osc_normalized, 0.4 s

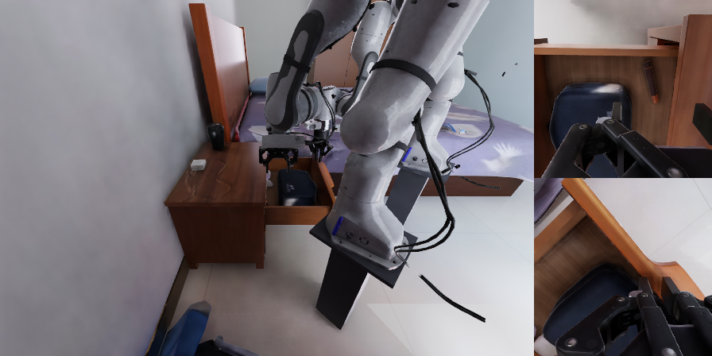R 350 -65 -25, -3 0 -100, -100 -7 3, 20. L 315 289 67, 1 -1 -100, 71 71 0, 76. Camera -135 791 484, 59 -58 -55, -70 -71 0

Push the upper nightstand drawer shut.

[-0.321, -0.107, -0.023, -0.002, -0.004, -0.507, 0.54, -0.005, 0.000, -0.008, 0.000, 0.000, 0.000, -0.70]
